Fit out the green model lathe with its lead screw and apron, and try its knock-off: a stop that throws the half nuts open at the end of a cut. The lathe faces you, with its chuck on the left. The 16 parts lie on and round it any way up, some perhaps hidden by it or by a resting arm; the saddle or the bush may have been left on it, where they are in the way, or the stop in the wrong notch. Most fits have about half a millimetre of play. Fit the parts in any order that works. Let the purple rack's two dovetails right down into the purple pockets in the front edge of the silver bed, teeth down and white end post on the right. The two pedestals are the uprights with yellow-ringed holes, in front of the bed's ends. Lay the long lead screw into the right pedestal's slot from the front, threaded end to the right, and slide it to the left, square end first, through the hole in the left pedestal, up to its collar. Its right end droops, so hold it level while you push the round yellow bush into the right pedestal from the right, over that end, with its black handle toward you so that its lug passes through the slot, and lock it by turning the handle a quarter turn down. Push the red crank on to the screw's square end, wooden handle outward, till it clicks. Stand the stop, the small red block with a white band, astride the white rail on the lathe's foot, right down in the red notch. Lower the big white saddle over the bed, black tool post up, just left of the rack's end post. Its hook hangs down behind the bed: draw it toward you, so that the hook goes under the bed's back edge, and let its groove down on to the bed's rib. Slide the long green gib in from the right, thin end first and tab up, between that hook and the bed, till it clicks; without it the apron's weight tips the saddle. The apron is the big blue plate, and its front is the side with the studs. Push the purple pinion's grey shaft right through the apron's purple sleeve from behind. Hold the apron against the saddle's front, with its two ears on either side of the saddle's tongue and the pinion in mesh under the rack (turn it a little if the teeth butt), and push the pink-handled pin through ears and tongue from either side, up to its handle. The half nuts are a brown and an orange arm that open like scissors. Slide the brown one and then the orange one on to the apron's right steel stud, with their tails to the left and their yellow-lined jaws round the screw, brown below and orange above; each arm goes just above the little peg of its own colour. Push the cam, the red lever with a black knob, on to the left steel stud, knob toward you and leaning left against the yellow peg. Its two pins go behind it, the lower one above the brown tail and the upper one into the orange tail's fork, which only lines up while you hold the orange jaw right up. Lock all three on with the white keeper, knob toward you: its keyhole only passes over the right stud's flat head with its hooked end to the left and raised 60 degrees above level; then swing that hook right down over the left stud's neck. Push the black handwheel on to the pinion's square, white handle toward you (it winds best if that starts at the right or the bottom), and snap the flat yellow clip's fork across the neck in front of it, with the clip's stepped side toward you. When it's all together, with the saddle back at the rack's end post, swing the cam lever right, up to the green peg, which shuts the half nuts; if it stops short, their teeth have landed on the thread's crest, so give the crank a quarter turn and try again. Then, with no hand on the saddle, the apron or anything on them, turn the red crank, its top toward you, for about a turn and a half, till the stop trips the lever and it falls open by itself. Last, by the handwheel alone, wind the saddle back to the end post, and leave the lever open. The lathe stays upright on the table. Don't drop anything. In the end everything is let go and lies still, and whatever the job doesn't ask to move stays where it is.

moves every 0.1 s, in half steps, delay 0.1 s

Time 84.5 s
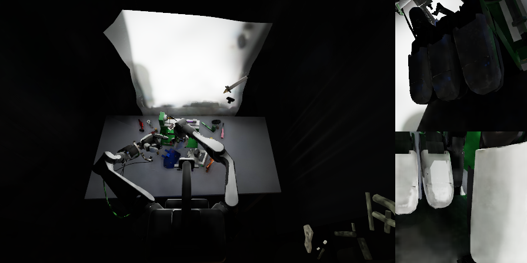C560 R475811427515558580503419558008 L455781392571430493541533585089

R486492501
R486494501
R488494501
R488494501
R488494499
R490494499
R490494499
R490496499
R492496499
R492498499
R492498499
R492498499
R492498499
R492498499
R492498499
R492498499
R492498499
R500500500
R506502498500500500496
R510502499
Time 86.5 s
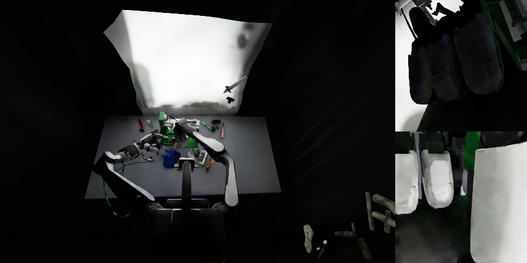C560 R474810428512557581504418557008 L455781392571430493541533585089

R520508498
R532510501496502494496
R536504501497504492496
R540498501497504492496
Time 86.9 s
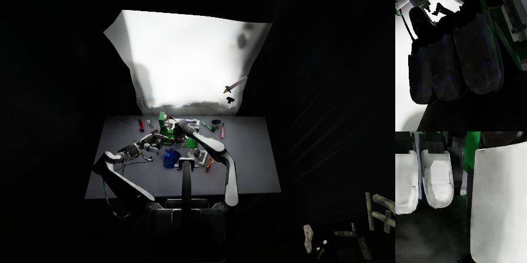C560 R473810427510557582506418556008 L455781392571430493541533585089

R538500501497504492496
R536500503497504492496
R536500503497506492496
R536500503495506492496
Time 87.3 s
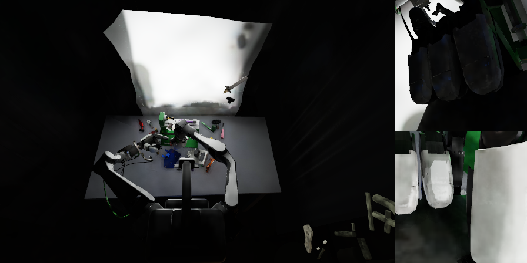C560 R473810427510556582506417556008 L455781392571430493541533585089

R536500503495506492496
R536500503495506492496
R534500505497504492497
R526500504498504494497
